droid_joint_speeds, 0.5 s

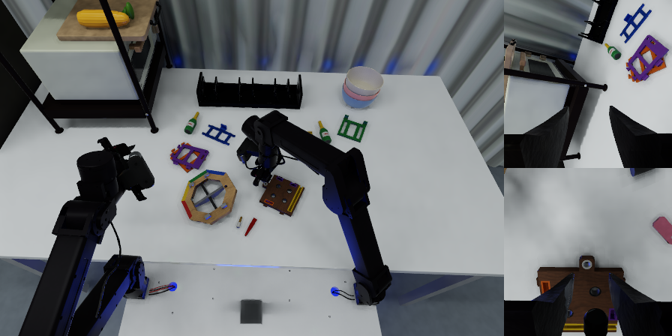R joints 39 129 112 -73 0 -25, 338 -39 56, 1 0 -100, 90 -44 1, 36. L joints -1 34 43 -31 -1 68, 262 303 253, 91 -2 -42, -40 -34 -85, 43. Camera -171 4 853, 56 1 -83, 2 -100 1

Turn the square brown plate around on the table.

[0.01, -0.01, -0.23, 0.21, 0.00, 0.02, 0.60, 0.00, 0.00, 0.00, 0.00, 0.00, 0.00, 0.51]
